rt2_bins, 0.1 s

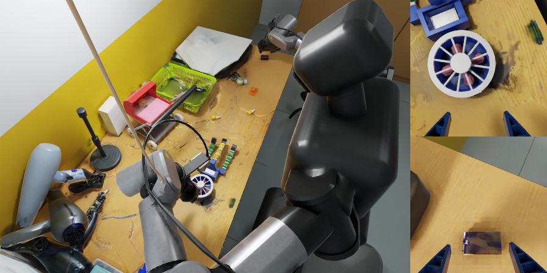R 351 -729 57, 29 -54 -79, -88 -47 0, 51. L 309 192 123, -15 -40 -90, -93 36 0, 45. Camera 118 469 866, 27 -53 -81, -89 -45 0

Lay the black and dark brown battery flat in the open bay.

0 128 128 126 128 128 127 123 128 128 128 128 128 128 140
